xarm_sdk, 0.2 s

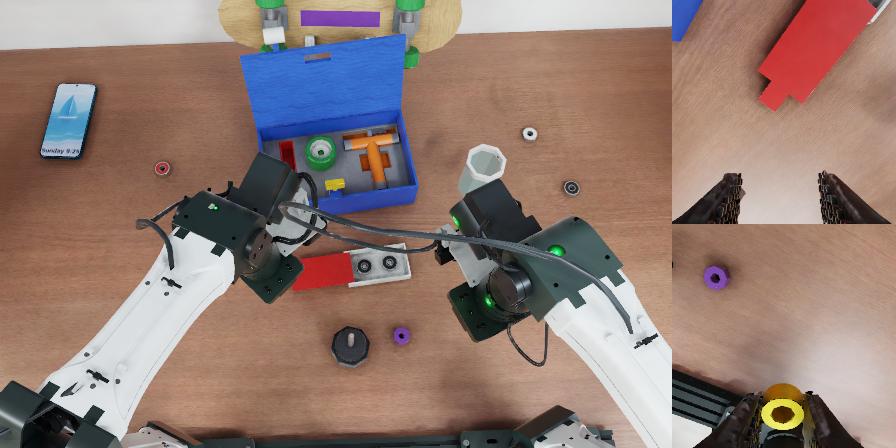R 178 -162 178, 5 3 -100, 43 -90 0, 18. L 257 111 134, 12 -9 -99, -73 -68 -3, 38. Camera 23 20 891, 37 0 -93, -3 -100 -1
right.set_servo_cartesian([177.7, -162.4, 177.5, -179.8, -3.1, 25.4])
right.set_gripper_position(167)
left.set_servo_cartesian([257.2, 111.4, 134.0, -178.1, -8.5, -47.2])
left.set_gripper_position(359)

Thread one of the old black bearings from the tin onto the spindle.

right.set_servo_cartesian([166.7, -185.5, 165.2, -179.9, -0.9, 20.6])
right.set_gripper_position(0)
left.set_servo_cartesian([267.9, 82.2, 122.3, -177.9, -5.5, -56.2])
left.set_gripper_position(348)
